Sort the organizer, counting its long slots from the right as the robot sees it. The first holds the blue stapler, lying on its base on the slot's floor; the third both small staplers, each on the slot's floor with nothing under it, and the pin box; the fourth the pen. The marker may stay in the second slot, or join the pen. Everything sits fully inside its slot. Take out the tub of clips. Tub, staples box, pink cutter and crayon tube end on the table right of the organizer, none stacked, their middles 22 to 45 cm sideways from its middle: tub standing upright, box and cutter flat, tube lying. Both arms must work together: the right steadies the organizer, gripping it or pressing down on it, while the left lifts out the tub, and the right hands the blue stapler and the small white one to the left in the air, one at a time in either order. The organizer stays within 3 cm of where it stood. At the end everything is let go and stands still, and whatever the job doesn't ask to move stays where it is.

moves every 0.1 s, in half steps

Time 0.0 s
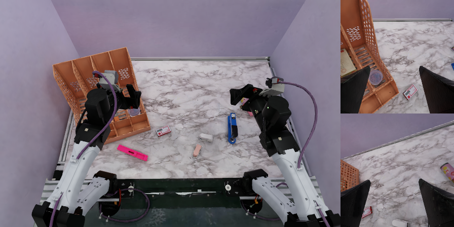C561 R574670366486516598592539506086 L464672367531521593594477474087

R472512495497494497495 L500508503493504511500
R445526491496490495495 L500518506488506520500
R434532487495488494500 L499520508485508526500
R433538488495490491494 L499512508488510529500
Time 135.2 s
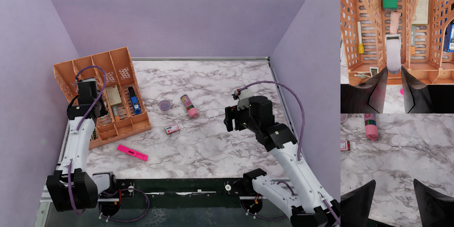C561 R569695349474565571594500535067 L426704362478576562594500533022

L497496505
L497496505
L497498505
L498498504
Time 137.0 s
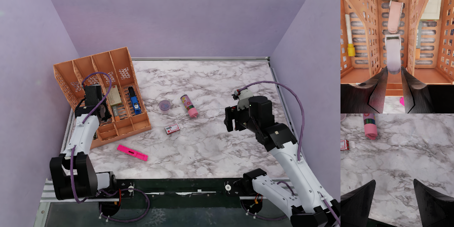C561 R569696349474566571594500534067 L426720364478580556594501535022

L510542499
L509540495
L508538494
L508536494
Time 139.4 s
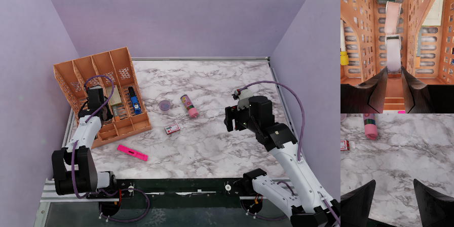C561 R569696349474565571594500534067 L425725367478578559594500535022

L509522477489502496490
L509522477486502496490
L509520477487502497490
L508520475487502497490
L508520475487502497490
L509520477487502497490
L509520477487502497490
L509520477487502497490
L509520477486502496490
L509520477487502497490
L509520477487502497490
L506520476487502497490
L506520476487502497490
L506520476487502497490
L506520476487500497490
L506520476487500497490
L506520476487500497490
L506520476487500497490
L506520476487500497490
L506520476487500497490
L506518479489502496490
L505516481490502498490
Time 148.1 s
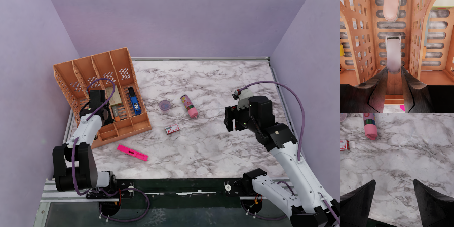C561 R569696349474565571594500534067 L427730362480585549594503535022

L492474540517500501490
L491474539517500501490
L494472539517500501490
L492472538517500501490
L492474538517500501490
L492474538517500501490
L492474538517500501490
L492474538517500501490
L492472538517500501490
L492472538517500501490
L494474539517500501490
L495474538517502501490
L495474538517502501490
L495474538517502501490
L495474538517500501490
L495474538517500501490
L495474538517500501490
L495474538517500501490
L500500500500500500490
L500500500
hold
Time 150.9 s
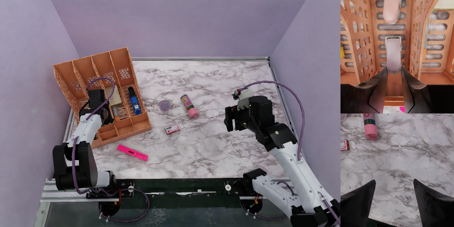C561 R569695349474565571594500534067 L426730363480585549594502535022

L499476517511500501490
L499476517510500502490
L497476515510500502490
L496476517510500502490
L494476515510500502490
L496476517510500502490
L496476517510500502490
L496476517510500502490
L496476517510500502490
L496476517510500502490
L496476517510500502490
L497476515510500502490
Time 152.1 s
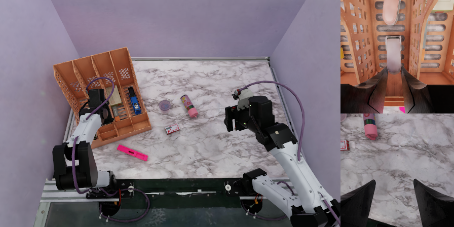C561 R569695349474565571594500534067 L426730364481584550594501534022

L496480514508500501490
L496484508507500502490
L495488504
L495488504
L495488504
L497488503
L497488503
L497488503
L495488504
L495488504
L497488503
L497490503
L497490503504500502514
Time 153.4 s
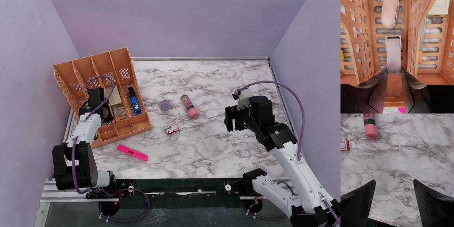C561 R569695349474565571594500534067 L427729365481584552594500534022

L497490503504498502506
L497490503504500502505
L498490501
L497490500
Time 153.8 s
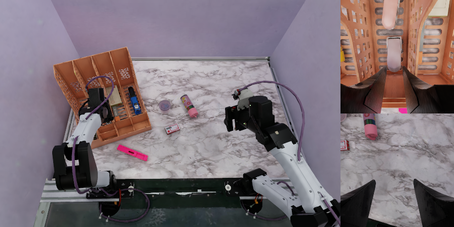C561 R569695349474565571594500534067 L426729365481583552594500534028

L499490498
L499492498
L497492500
L499492498
L499492498
L499492498
L497466497
L499442496
L499416490
L503406476
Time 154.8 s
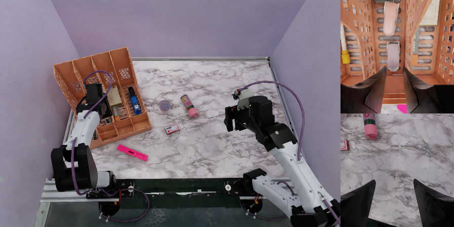C561 R569695349474565571594500534067 L426720368480580556594499534028

L514410442491502502500
L525418411486506502500
L533448399477520506500
L538472403471532509500
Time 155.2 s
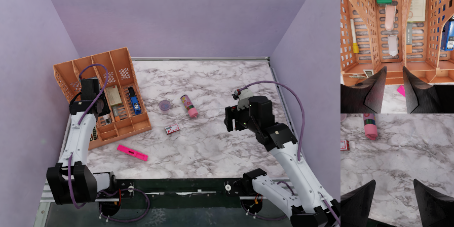C561 R569695349474565571594500534067 L429705362482579558595500530028

L534500416465542514500
L530518427463548515500
L530522436466552515506
L528518443469554516506
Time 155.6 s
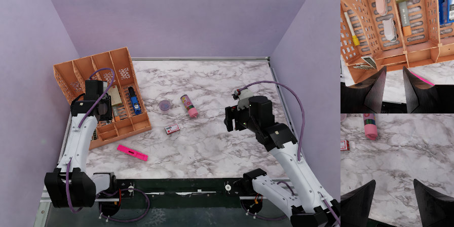C561 R569695349474565571594500534067 L433706355488585551599508509030

L527516448473556515506
L526514450473558515500
L527514451475558513500
L527514451475560513500
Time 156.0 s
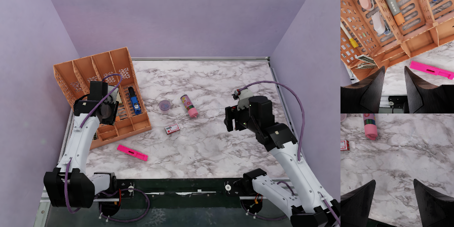C561 R569695349474565571594500534067 L437707351495589545598514483034

L527514451475560511505
L527514451476560509505
L527514451476560509505
L528516450476560509500
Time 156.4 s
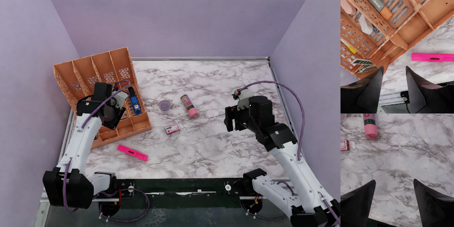C561 R569695349474565571594500534067 L441708348502592539589516457039

L528516450478560508500
L527518448478560508500
L524518448478560508505
L525520445478562508505
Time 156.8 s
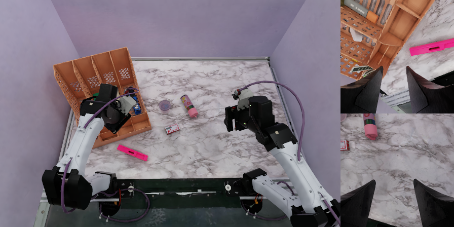C561 R569695349474565571594500534067 L445709345508594533573517434042

L523520444477562506505
L524522441477562506500
L524524441475562505500
L524524438475562505500
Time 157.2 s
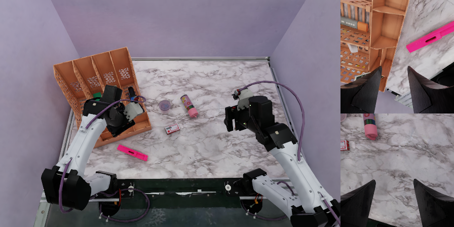C561 R569695349474565571594500534067 L449710342514595527552516416045

L523526437475562505500
L523528437475562505500
L521530435474562503506
L520530434474562503506
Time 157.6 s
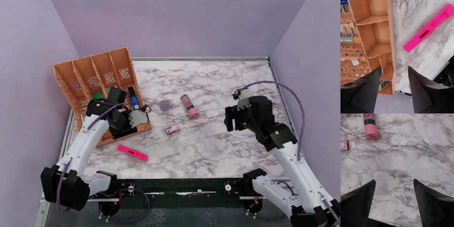C561 R569695349474565571594500534067 L453710339519596519527514405048

L519532432473562502506
L520532431473564502500
L520534431473564502500
L520534431473564502500
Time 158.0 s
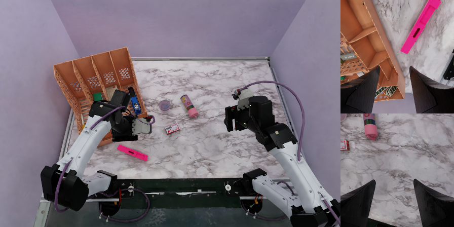C561 R569695349474565571594500534067 L457712336522597511500511401052

L519538429473564502500
L517542431473562502500
L513546434473550502505
L508548441473536502505
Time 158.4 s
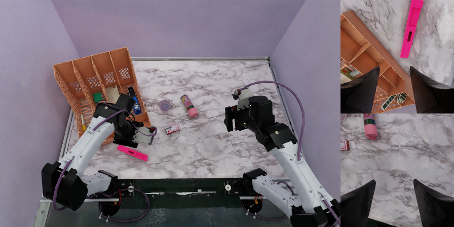C561 R569695349474565571594500534067 L460715333524597502474509404054

L502546446476524502500
L499542452478516502500
L500538456481514503500
L503536461483512501500
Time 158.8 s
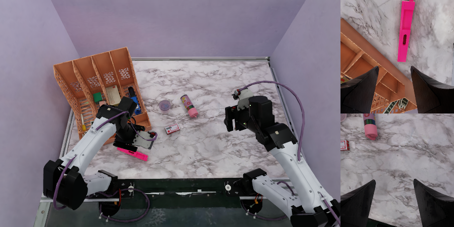C561 R569695349474565571594500534067 L460719331523597498468505406056

L503536461483512501500
L502534462483510501500
L499530462483508501500
L498524463483506501500
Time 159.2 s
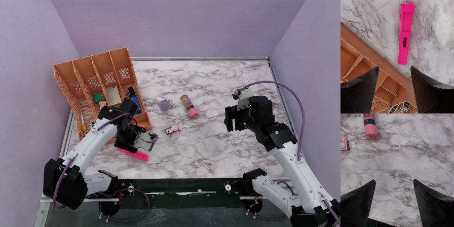C561 R569695349474565571594500534067 L461721331523597497465506406056

L498522463483504501500
L496520461483504501500
L496520461481504503500
L495520460481504503500
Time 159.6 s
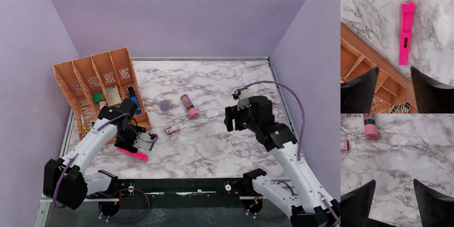C561 R569695349474565571594500534067 L461721331524597498465506406056

L495520460481504503500
L495520460481504503500
L495520460481504503500
L495520460481504503500
L495516463484504503500
L497510471487504503500
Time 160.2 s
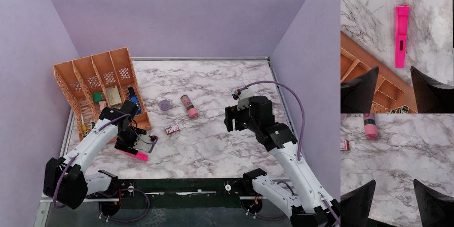C561 R569695349474565571594500534067 L461723328523597493464502407056

L496504480491502502500
L497502487493500501500
L495502488494500502500
L495502488
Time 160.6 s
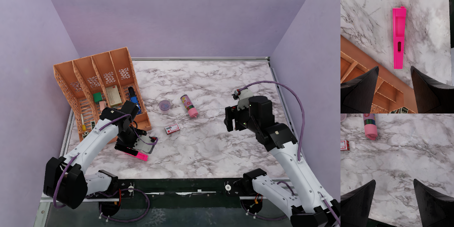C561 R569695349474565571594500534067 L462723328523597492463501407056

L495500488
L495500488
L494500490
L494500490
L494500490
L494500490
L494500490
L495500491
L498500494
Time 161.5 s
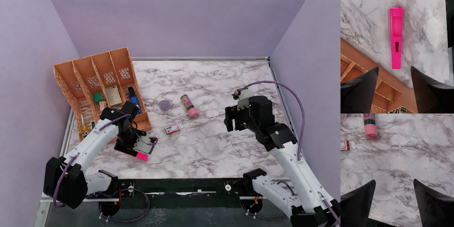C561 R569695349474565571594500534067 L461723327523597490463499407056

hold
hold
hold
L500524494
L504546489
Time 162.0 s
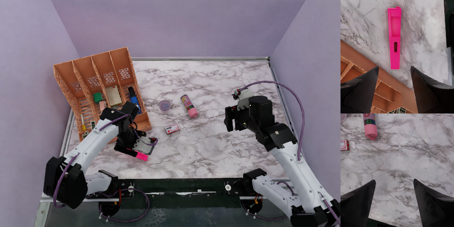C561 R569695349474565571594500534067 L461725325522597488463497407056

L507564489
L511560501506498498500
L514544514509496495500
L517536520510496494500
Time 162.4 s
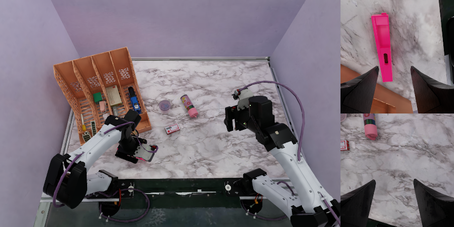C561 R569695349474565571594500534067 L461734321520597485461494408056

L517530520509496495500
L514528517509496495500
L513524515507496496500
L510518515507496496500
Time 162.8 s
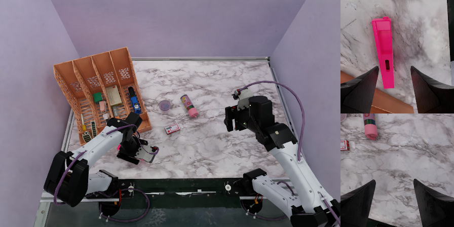C561 R569695349474565571594500534067 L461738322521597486461495408056

L510516515507496496500
L509516514506496498500
L507520512506496498500
L507516512505496496500
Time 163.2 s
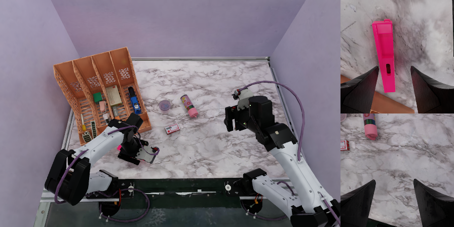C561 R569695349474565571594500534067 L462740322521597487461496408056

L506510513506496498500
L506504513506496498500
L506502513506496498500
L506502510505496496500
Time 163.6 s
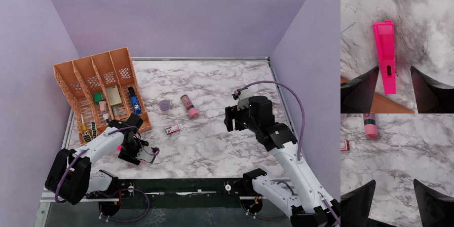C561 R569695349474565571594500534067 L462741322521597487461496408056

L506502510503496497500
L505502509
L505502509
L505500509505496496500
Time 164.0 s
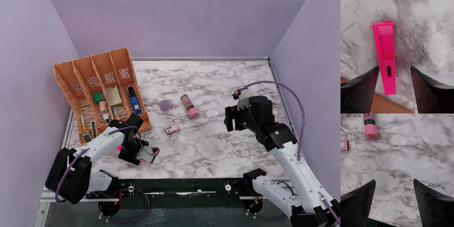C561 R569695349474565571594500534067 L462741322521597487461496408056

L505500509505496496500
L506500510506496498500
L506500510506496498500
L506500510506496498500
L505500509506496498500
L503500510503496497500
L502500509
L502498509
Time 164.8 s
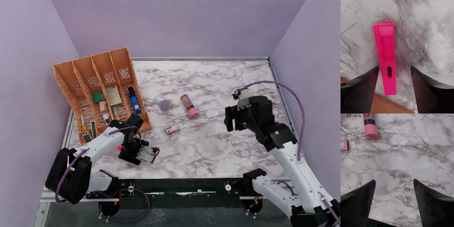C561 R569695349474565571594500534067 L462741322521597487462497408056

L502498509
L502498509503496497460
L502498509503498497460
L502498509503498497460
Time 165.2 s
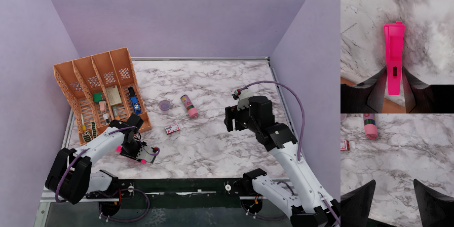C561 R569695349474565571594500534067 L462741322521597487462497408025

L504498507503498497476
L504498507503496497476
L502498509503496497476
L502498509
L502498509
L502498509
L502498509
L504498507
L504498507
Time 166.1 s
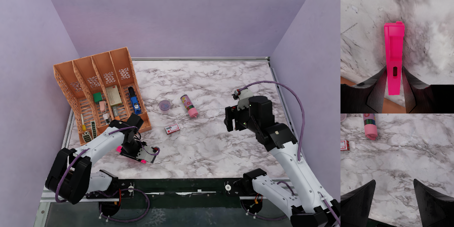C561 R569695349474565571594500534067 L462741323522597488462497408025

L505466506
L505434506
L539414506503506500490
L572406505503512500490
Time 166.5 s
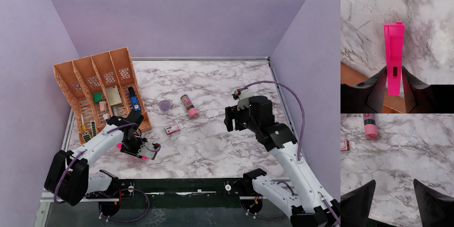C561 R569695349474565571594500534067 L466734325523597491461501408025

L590432492498514501490
L586462488494510505490
L578484490492502509490
L559490495494498508490
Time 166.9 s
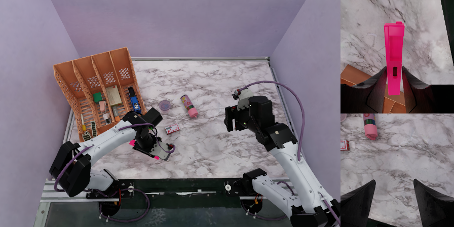C561 R569695349474565571594500534067 L480728324522597486453498412025

L567484502500496506490
L570482506503494503490
L587480510503494503490
L571484510504494502490
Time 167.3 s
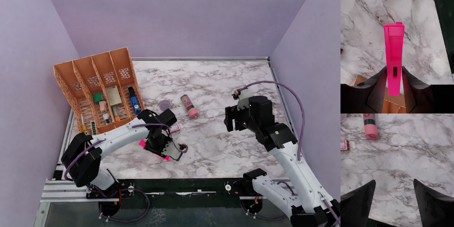C561 R569695349474565571594500534067 L492727323520597484452495412025

L573486515504490502490
L576484512506488500490
L591482515506488500490
L576484512507490502490
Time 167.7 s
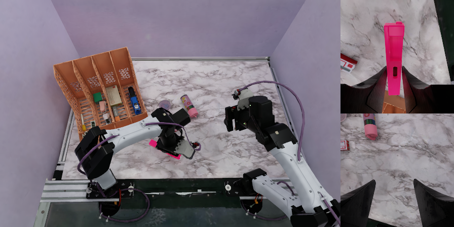C561 R569695349474565571594500534067 L504726323521597484455495411025

L574494514507488502490
L575500515507486502490
L584504516507484502490
L567526514507488499490
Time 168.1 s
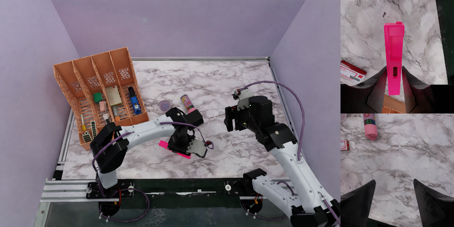C561 R569695349474565571594500534067 L515727324520597484459493409025

L543542514507490499490
L523548515509492498490
L512550514508494501490
L509548514508498501490
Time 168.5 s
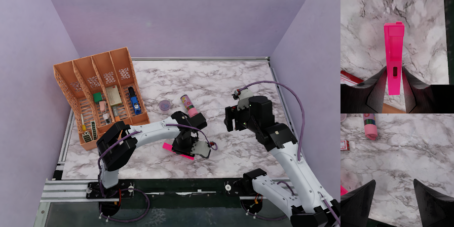C561 R569695349474565571594500534067 L518733324521597484463493407025

L509540514508498501490
L510532512510500499490
L507524512510500499490
L507520512510500499490
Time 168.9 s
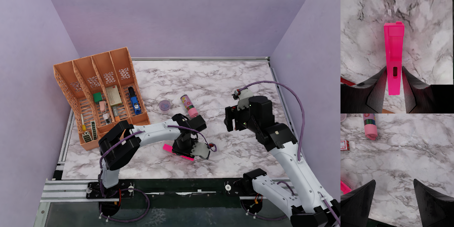C561 R569695349474565571594500534067 L518738324521597485463494407025

L506522510508500501490
L505524509507500502490
L502526509507500502490
L502520509507500502490
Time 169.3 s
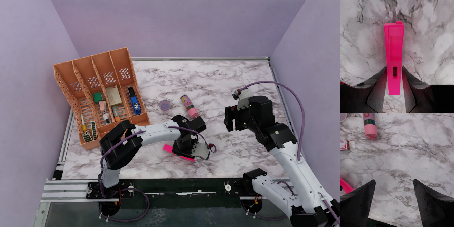C561 R569695349474565571594500534067 L518740324521597485463494407025

L502514509507500502490
L503508510507500502490
L502508509507500502490
L502506509507500502490
L502506509507500502490
L502506509507500502490
L502506509507500502490
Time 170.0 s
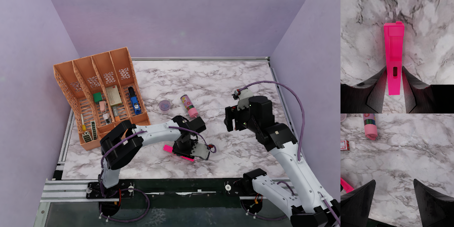C561 R569695349474565571594500534067 L518741324522597486463494407025

L502506509507500502490
L501506507507500502490
L501504504
hold
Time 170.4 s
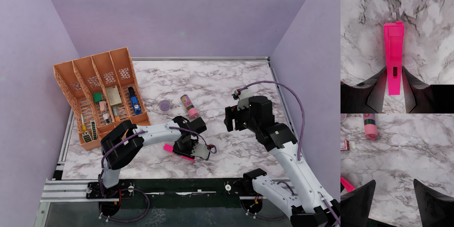C561 R569695349474565571594500534067 L519741325521597488463496407025

hold
L498502501501500502521
L498502501501500502521
L498502501501500502520
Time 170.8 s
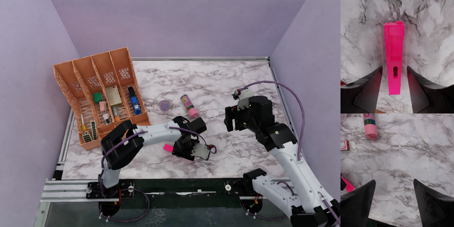C561 R569695349474565571594500534067 L519741326521597488463497407043

hold
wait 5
L499470498
L499440498500498497500
L486408493505492491505
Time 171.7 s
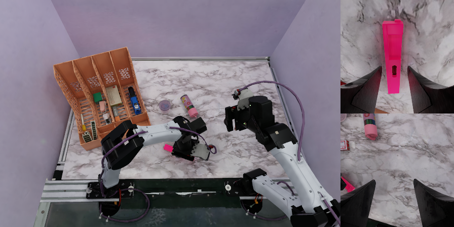C561 R569695349474565571594500534067 L518741325519597488463496407045

L481380490510484478505
L472368485516478469509
L462372480519474463506
L458394478516472463509
